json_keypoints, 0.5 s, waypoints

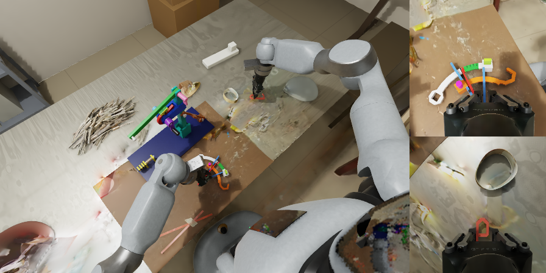R 565 -464 43, -1 -1 -100, 87 -50 0, 25. L 335 -32 44, -10 -49 -87, -98 19 0, 13. Camera 138 129 960, 36 -24 -90, -55 -83 0
{"right": {"points": [565.4, -463.4, 162.8, 544.9, -452.7, 42.9, 584.2, -475.4, 42.8]}, "left": {"points": [346.4, 26.5, 148.2, 318.4, -29.1, 44.3, 351.1, -35.5, 44.2]}}

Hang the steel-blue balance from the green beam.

{"right": {"points": [565.5, -464.2, 162.9, 555.7, -459.3, 42.9, 573.1, -469.1, 42.8]}, "left": {"points": [340.5, -1.7, 129.4, 312.3, -46.2, 20.1, 348.4, -53.4, 19.9]}}
